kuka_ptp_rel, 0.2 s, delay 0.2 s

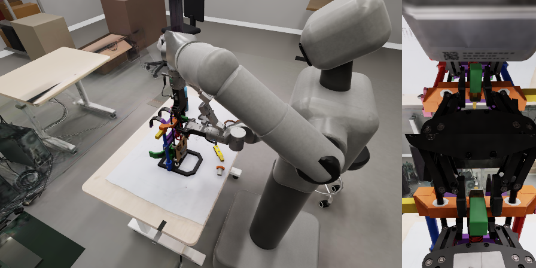R joints 15 7 -60 -101 17 12 -59, 483 35 246, 100 5 -1, 5 -100 0, 31. L joints -123 3 132 -67 -34 -44 -69, 467 32 295, -2 -1 -100, -5 100 -1, 23. Camera 95 614 844, 32 -65 -69, -90 -44 0

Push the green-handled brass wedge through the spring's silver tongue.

R: PTP_REL {A1 -0.26, A2 0.13, A3 -0.11, A4 -0.40, A5 -0.13, A6 0.12, A7 -0.18}
R: GRIP(33.2)
L: PTP_REL {A1 -1.50, A2 0.34, A3 -0.19, A4 -1.25, A5 -1.28, A6 0.25, A7 -0.77}
L: GRIP(24.6)
